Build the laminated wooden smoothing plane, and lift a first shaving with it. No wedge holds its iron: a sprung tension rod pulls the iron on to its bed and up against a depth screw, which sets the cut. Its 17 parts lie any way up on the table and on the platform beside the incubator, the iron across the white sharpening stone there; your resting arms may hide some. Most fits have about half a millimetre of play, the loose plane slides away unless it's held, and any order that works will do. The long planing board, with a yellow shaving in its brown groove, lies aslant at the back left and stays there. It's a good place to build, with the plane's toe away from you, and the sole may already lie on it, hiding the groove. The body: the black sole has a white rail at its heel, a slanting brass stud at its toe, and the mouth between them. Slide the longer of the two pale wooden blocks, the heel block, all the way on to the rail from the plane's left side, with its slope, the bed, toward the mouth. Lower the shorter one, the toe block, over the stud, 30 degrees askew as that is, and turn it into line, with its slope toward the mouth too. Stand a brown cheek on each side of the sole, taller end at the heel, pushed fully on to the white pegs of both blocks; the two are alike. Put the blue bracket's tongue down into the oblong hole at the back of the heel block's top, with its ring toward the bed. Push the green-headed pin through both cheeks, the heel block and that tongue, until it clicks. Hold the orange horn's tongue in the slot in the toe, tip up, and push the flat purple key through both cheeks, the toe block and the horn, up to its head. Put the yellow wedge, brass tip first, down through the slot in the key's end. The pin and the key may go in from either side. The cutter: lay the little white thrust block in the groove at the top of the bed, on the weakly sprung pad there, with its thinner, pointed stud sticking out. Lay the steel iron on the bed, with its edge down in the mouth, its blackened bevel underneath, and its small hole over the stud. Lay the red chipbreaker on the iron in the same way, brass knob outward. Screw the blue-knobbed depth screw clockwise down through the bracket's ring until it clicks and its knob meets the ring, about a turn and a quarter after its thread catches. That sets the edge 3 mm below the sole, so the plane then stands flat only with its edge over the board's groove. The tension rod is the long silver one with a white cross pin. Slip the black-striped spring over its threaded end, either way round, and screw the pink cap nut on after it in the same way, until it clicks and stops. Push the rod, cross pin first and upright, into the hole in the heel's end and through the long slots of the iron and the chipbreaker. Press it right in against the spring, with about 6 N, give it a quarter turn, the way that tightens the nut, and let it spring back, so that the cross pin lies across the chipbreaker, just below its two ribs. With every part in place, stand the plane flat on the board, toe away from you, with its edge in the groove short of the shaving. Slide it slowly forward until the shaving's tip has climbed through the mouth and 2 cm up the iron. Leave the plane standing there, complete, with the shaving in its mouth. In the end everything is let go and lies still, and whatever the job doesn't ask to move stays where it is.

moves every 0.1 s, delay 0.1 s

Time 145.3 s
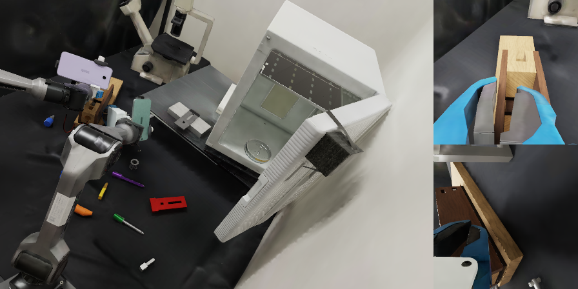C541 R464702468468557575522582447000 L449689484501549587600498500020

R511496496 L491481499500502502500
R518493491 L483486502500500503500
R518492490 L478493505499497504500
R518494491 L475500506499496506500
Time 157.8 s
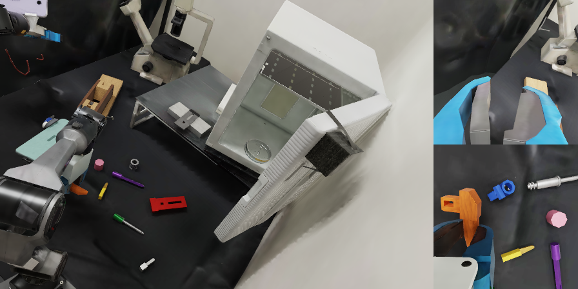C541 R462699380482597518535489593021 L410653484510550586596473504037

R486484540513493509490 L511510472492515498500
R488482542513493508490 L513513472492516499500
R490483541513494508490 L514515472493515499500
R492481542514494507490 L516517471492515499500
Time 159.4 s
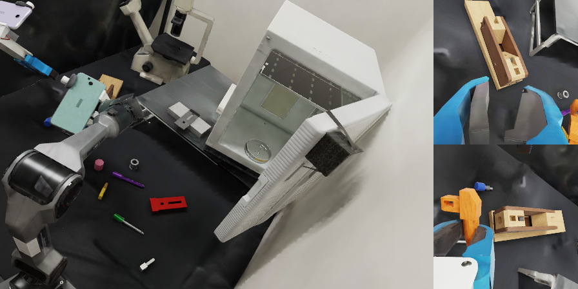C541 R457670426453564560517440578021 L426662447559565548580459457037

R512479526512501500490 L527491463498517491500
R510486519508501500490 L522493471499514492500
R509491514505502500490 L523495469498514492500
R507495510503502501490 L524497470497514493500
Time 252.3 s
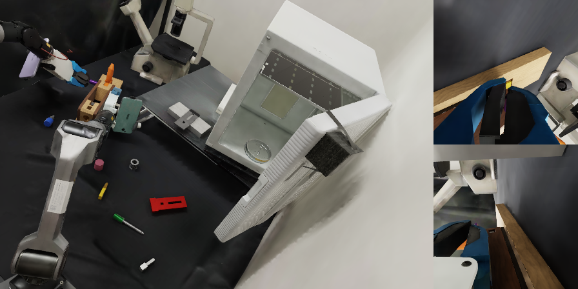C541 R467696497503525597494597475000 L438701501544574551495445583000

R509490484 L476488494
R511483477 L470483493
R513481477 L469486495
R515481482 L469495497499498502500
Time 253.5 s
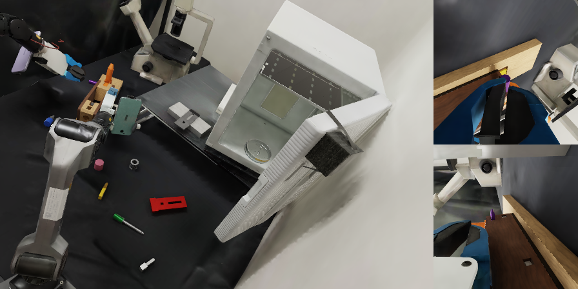C541 R465688485500527596496596473000 L435693497548571552494443582000

R520493497501503500500 L476508502498498504500
R520495499501504501500 L480508502498498504500
R521496499501504501500 L487506501499499503500
R521497499501504501500 L493503500
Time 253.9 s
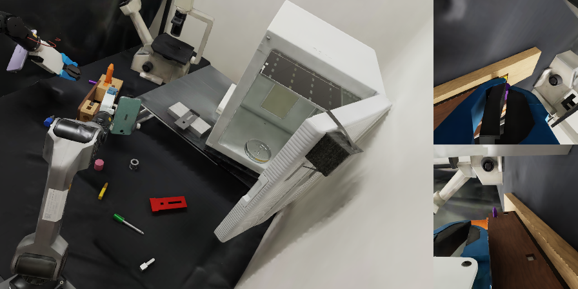C541 R465687484499526596497596474000 L429695498545573552494445583000

R521497499501504501500
R518497500501504501500
R512497500
R505497500
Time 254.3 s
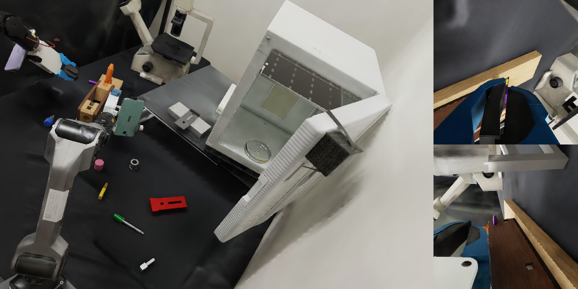C541 R469687484502526596495596474000 L429695498544573552495445583000

R502498500
hold
hold
hold
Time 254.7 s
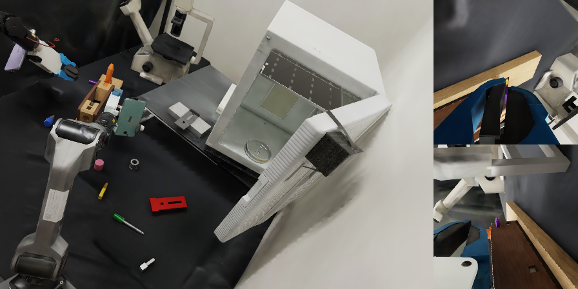C541 R470687484503526597495597475000 L429695498544573552495445583000

hold
R501500495499500502514
R502501491497501504507
R504501479493503508508
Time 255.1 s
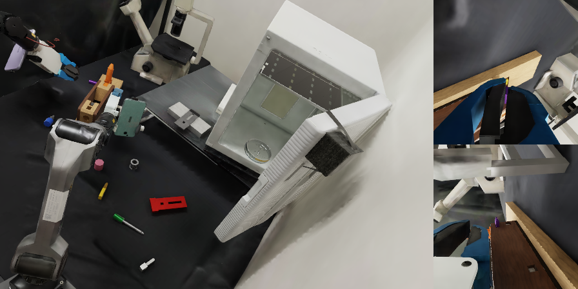C541 R470686483503526596494596474009 L429695498544573552495445583000

R505502469490504512500
R506506461488506515514
R508509457487507516511
R506510467489505512505
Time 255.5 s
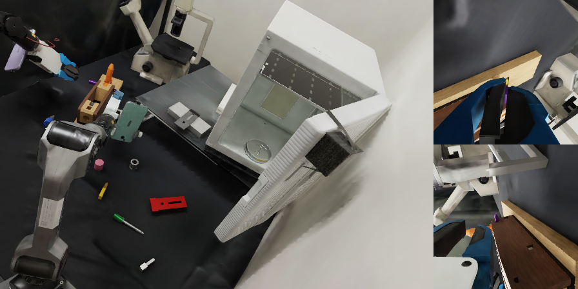C541 R472685471504536593479592466021 L429695498544573552495445583000

R505512466489505512510
R504513463489506513510
R502512466490505511506
R503515466489506512506
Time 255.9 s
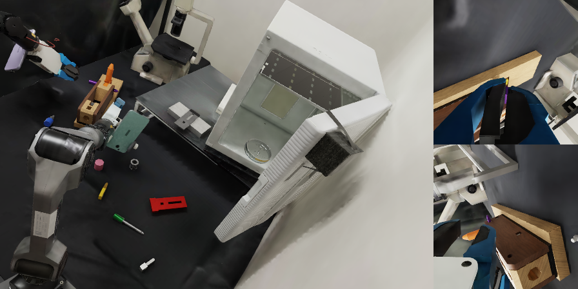C541 R473687460505546589466584459031 L429695498544573552495445583000

R504517465487508514506
R506520466486510516500
R507522469485511517500
R508522471484512517500
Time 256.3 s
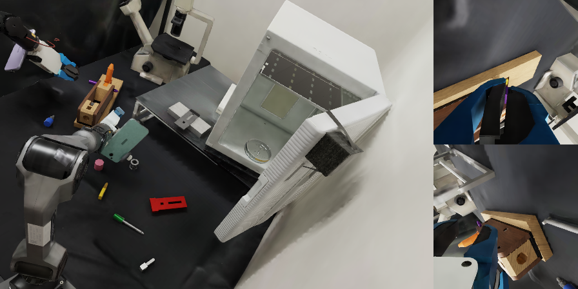C541 R475690450505557582450573453036 L429695498544573552495445583000

R508522471484512517500
R507518470485513517500
R507515470486514516500
R508512469486515515500
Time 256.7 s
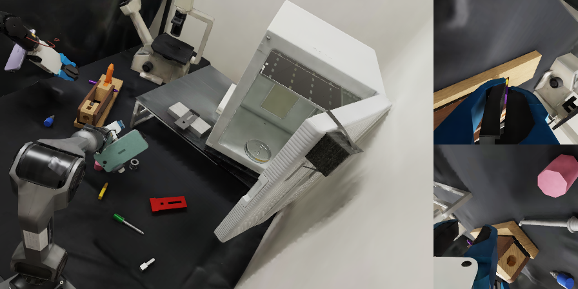C541 R477696440504570571430553452036 L429695498544573552495445583000

R508512468485515513500
R508511465485515512500
R508510463485515512500
R509509461485516511500
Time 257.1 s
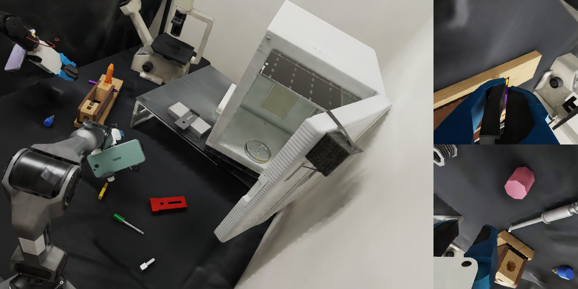C541 R479699429505581559416535459036 L429695498544573552495445583000

R508508460485516511500
R507507458485517511500
R507506456485518510500
R506505454485518509500
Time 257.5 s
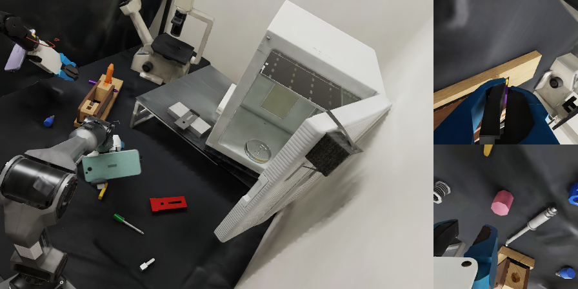C541 R481700416504589545406519471036 L429695498544573552495445583000

R506503453485518508500
R507502453485518507500
R507501455486516506500
R506500464489513504500
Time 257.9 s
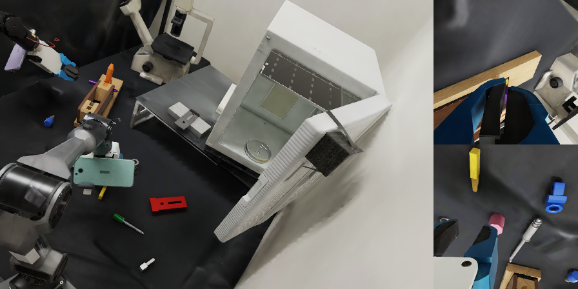C541 R482701403503595532401507489036 L429695498544573552495445583000

R505499469491511502500
R504499474492509502500
R504499477493508501500
R504499480493506501500
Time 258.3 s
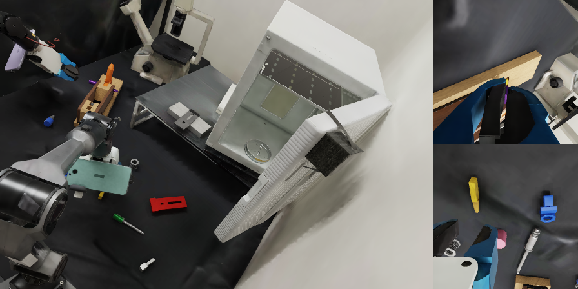C541 R483700395503597524400503500036 L429695498544573552495445583000

R504498482494505500500
R504499486495503500500
R504499487495503500500
R504499487495504500500
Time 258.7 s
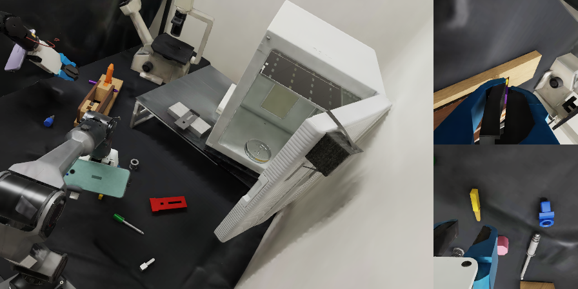C541 R483700391502598521400502504036 L429695498544573552495445583000

R504498486495504500500
R504499486495504500500
R504499489496502499500
R503499492497501499500
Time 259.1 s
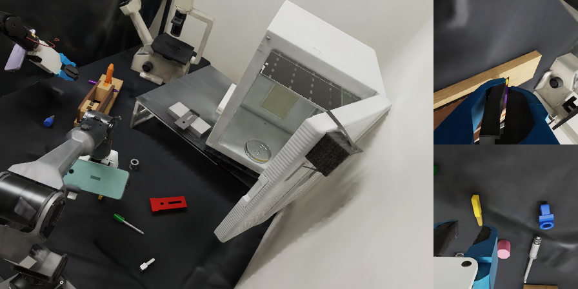C541 R483700389502598518400501508036 L429695498544573552495445583000

R503499494
R503500494
R503500494
R503500494
R503500496
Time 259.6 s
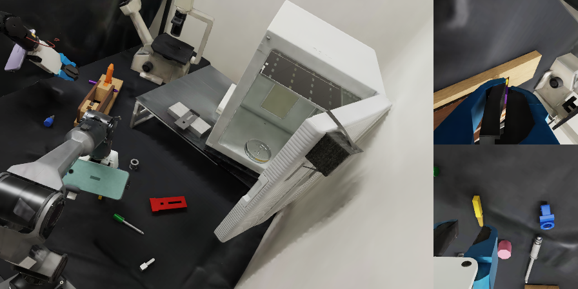C541 R484699388503598518400501508036 L429695498544573552495445583000

R502500497
hold
hold
hold
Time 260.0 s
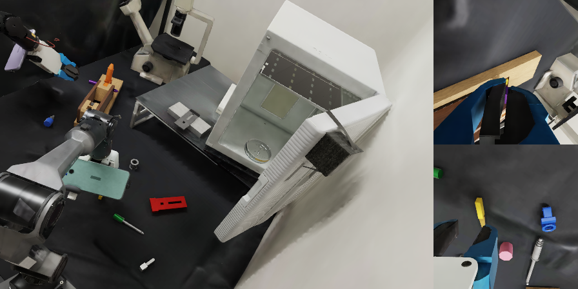C541 R484699388503598517400502508036 L429695498544573552495445583000

hold
R501510499495501501500
R501519497491501502500
R502529495487501503500
R502533494486501503500
R501529495490500503500
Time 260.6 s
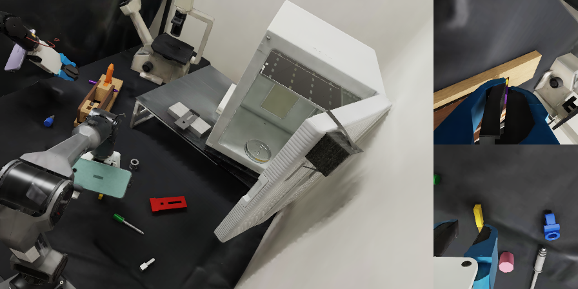C541 R485707387501600505400501509036 L429695498544573552495445583000

R500524496494500502500
R499518498
R498517499
R498513499
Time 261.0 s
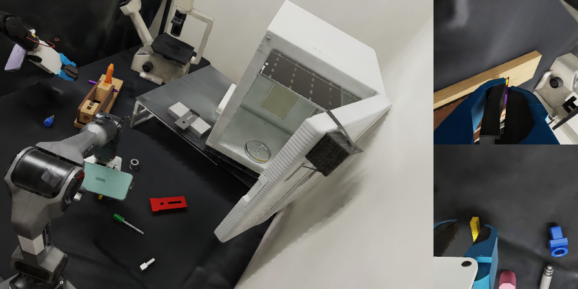C541 R485712385500600499401500510036 L429695498544573552495445583000

R498508499
R498505499500500500464
R498504498500500501464
R498504499500500501478
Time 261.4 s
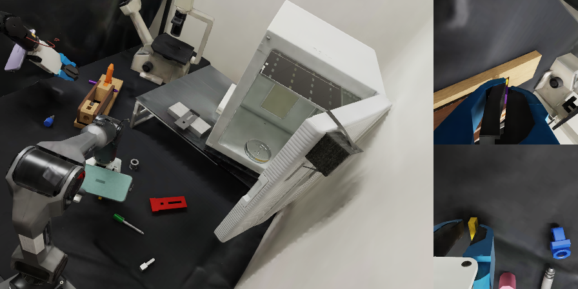C541 R485714386500600500400500510009 L429695498544573552495445583000

R498504499500499500492
R498503499500499500493
R498503498500500501493
R498494498
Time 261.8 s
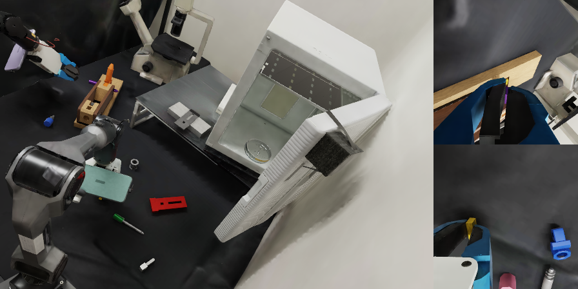C541 R485714385500600500401500510009 L429695498544573552495445583000

R498484498501499500493
R499476499504500499493
R499468501508500499493
R499474503507500499493
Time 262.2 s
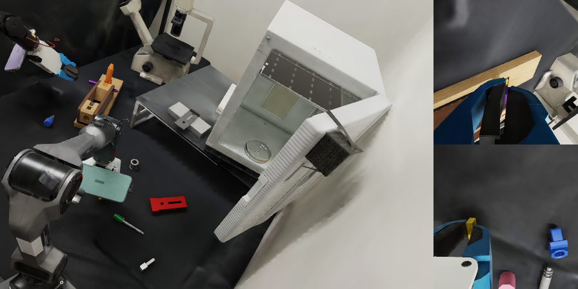C541 R485710385501600503400500510009 L429695498544573552495445583000

R499483503505500499493
R499491501
R499493501
R499494500
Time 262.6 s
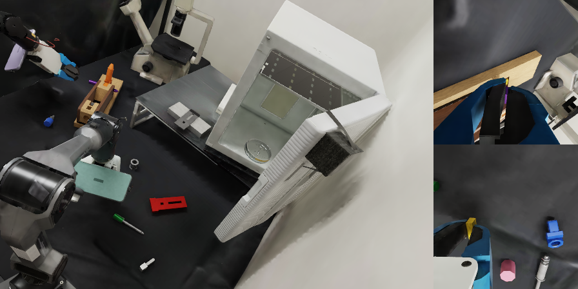C541 R485707385501600507400501510009 L429695498544573552495445583000

R499495500
R499495500
R500497500
R500498501
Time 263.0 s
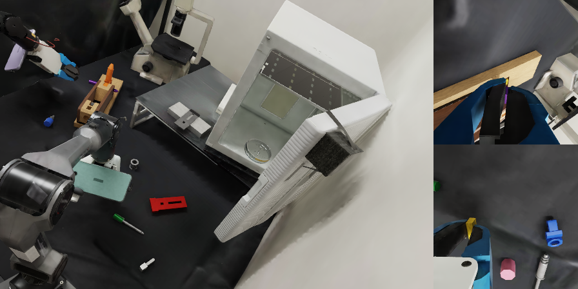C541 R485706385501600507400501510009 L429695498544573552495445583000

R500498502
R500498502
R500498502
hold
hold
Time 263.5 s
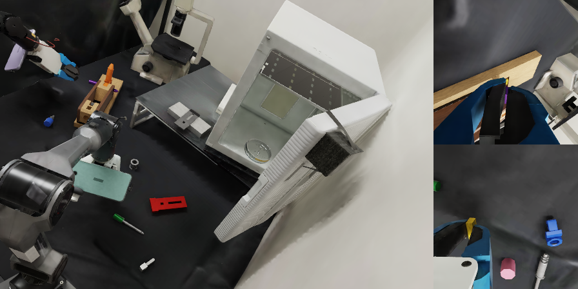C541 R485705385501600507400501510009 L429695498544573552495445583000

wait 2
R499500504501502501493
R499499508502505501493
R497498516506511503493
R496498523508515504493
R494497530510519506493
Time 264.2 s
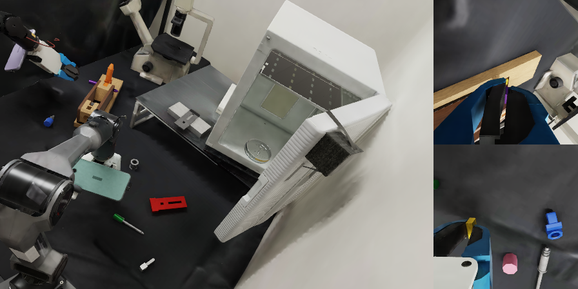C541 R485704388500599511402498519009 L429695498544573552495445583000

R494496535512521506493
R494496535512522507493
R494496534512522508493
R495495534511522508493
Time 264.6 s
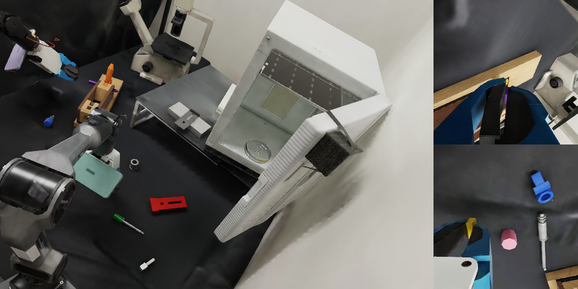C541 R483703397498597523409488541009 L429695498544573552495445583000

R495494534511521509493
R495493533511521509493
R495493532511521510493
R495492532511521510493
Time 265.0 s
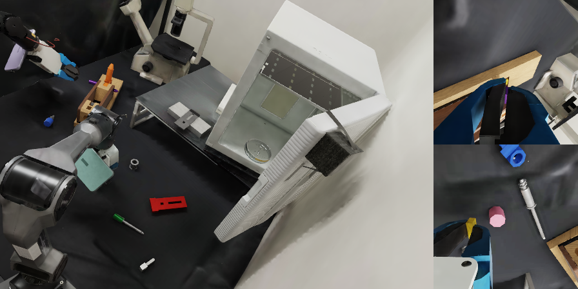C541 R481700406496594534423475559008 L429695498544573552495445583000

R496491532511521511493
R496490532511521511493
R496490531510521512493
R496490530510521513493
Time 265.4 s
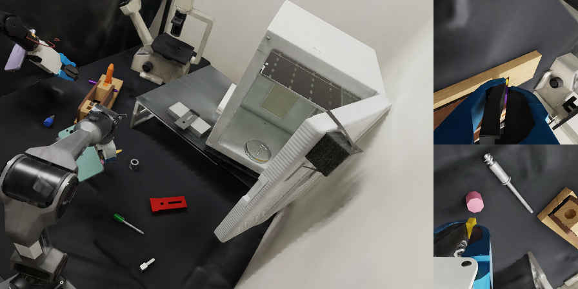C541 R479697415495589545442460571008 L429695498544573552495445583000

R496489530510520513493
R496489529510520513493
R496488529510520513493
R497487528510519514493
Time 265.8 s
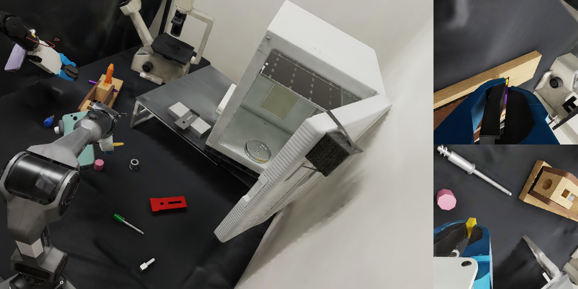C541 R477694423494583555466446577008 L429695498544573552495445583000

R497487528510519514493
R498486528510519515493
R498486527510519515493
R499486527510519516493
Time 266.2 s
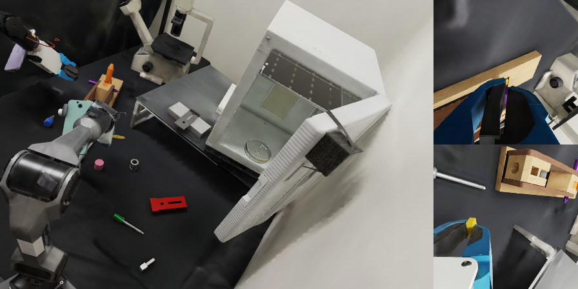C541 R476690430494577564492436576008 L429695498544573552495445583000

R498485527510518516493
R499485526509518516493
R499484525509518516493
R500484525509517517493
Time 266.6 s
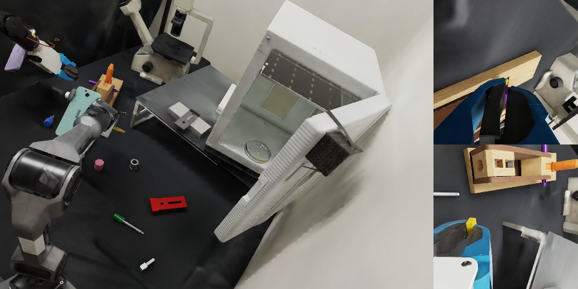C541 R475685437495570571519430569008 L429695498544573552495445583000

R500484524510517517493
R500483524510517517493
R501483523510517518493
R502483523509517518493
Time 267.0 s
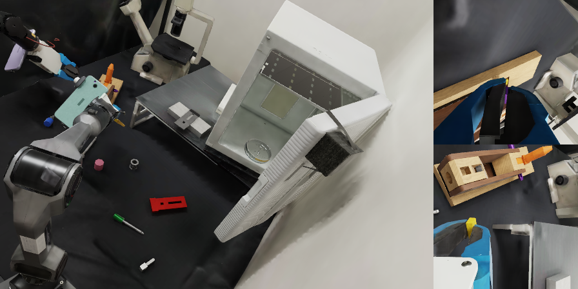C541 R474680443496562578544431557008 L429695498544573552495445583000

R502482523509516518493
R502482523509516518493
R503482524510515518493
R502484531510515519493
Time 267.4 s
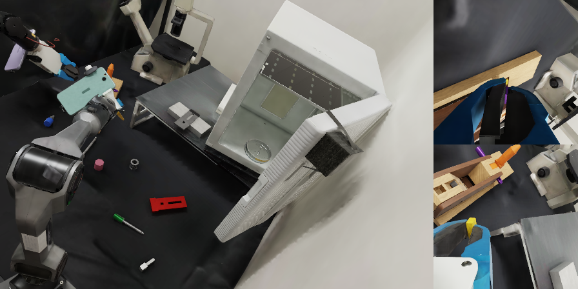C541 R473675450498555584567438542008 L429695498544573552495445583000

R502486537510515519493
R501490543509514519493
R501493547509513518493
R502495537507510512493
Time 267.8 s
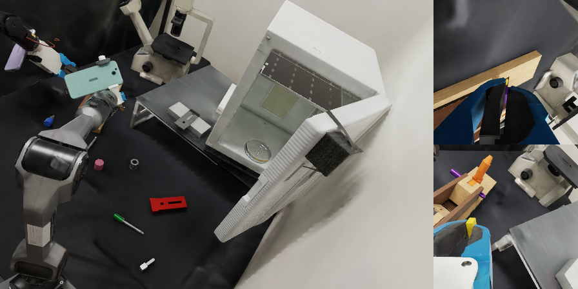C541 R473673462501547588583451525008 L429695498544573552495445583000

R501496537507510513493
R499496540508510515493
R500496533507508511493
R500497534508508512493
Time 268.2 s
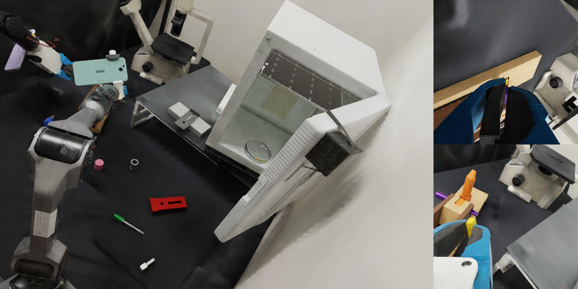C541 R471673474503542591592463514008 L429695498544573552495445583000

R499498538509509515493
R500497531508508512493
R498498532508508513493
R497499534509508515493
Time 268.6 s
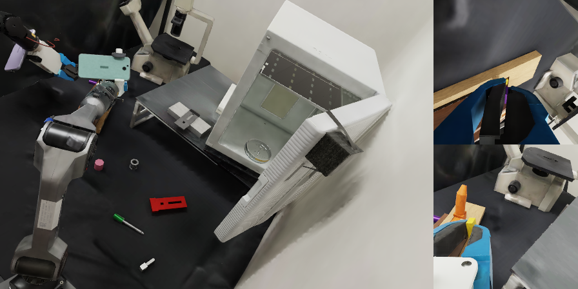C541 R470674483505537593597475505008 L429695498544573552495445583000

R499498528508507512493
R499501526507506512493
R499502525507505510493
R498501524507505509493
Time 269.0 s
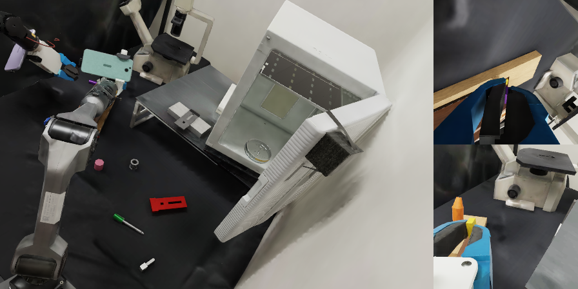C541 R468676492506532594600491497008 L429695498544573552495445583000

R498504519506504506493
R499505515505503504493
R501504512504502503493
R502503510504502502493
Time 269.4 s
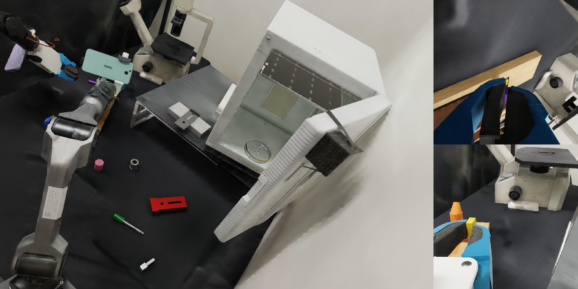C541 R466680497507530595600498494008 L429695498544573552495445583000

R502501509504501501493
R503498507503501500493
R502499506503501499493
R502500506503501499493
